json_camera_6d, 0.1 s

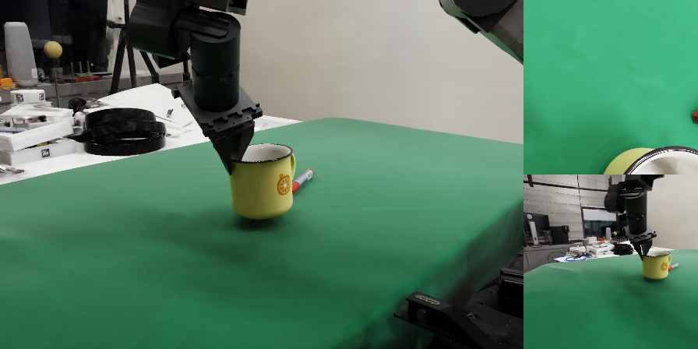R -40 -12 653, -6 61 79, 86 -36 35, 7. Camera 260, 0 -96 -27
{"arm": {"position": [-0.040, -0.012, 0.653], "rotation": [-0.499, -0.700, 0.511, 0.865, -0.364, 0.346], "gripper": 0.007}}

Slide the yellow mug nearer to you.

{"arm": {"position": [-0.044, -0.021, 0.660], "rotation": [-0.327, -0.791, 0.517, 0.945, -0.267, 0.188], "gripper": 0.000}}
